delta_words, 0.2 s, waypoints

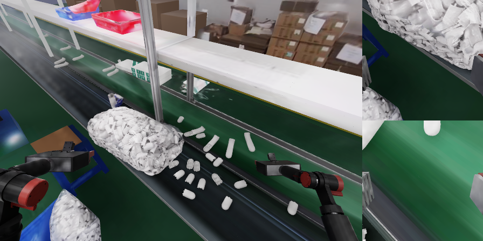R 395 706 496, 1 70 71, 100 -2 1, 70. L -383 517 410, 1 65 76, 100 1 -2, 70. Base. Camera 828, -1 66 75, 100 1 0

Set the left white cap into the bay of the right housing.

R right 0 tipaway 0 L right 0 B510500501
